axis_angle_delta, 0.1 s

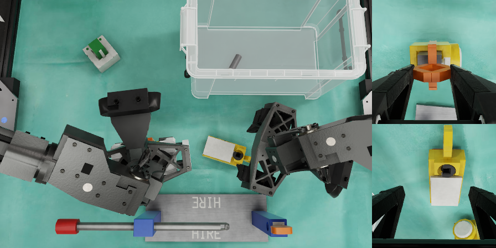R -68 -116 86, 9 21 -97, -95 31 -2, 63. L -72 74 107, 35 2 -94, 12 -99 3, 34. Camera -132 2 687, 19 1 -98, 1 -100 -1

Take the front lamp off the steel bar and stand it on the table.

right position: -0.2 2.6 -2.2; rotation: 0.74 -0.05 -0.67 1.0
left position: 0.0 0.8 -1.5; rotation: 0.71 -0.70 0.02 1.4; gripper: 2.3
